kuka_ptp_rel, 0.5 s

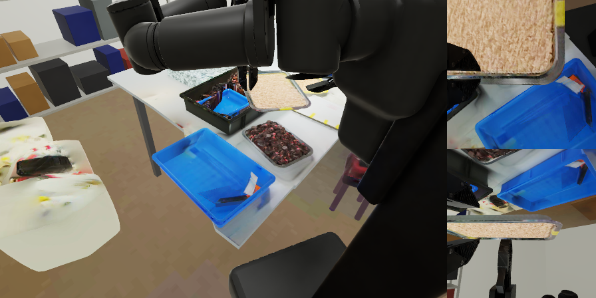R joints 0 -68 22 -122 41 -38 3, 309 -49 282, 20 94 -27, 6 27 96, 43. L joints -76 53 -73 -113 -5 -44 -93, 345 152 276, -2 -7 -100, 19 98 -7, 12. Camera -314 452 657, 70 -23 -67, -32 -95 0

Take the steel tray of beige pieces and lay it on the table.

R: PTP_REL {A1 -0.47, A2 0.78, A3 0.48, A4 -0.04, A5 0.10, A6 0.19, A7 0.87}
R: GRIP(43.5)
L: PTP_REL {A1 -3.86, A2 -0.25, A3 -3.85, A4 0.59, A5 0.48, A6 0.10, A7 1.83}
L: GRIP(0.0)
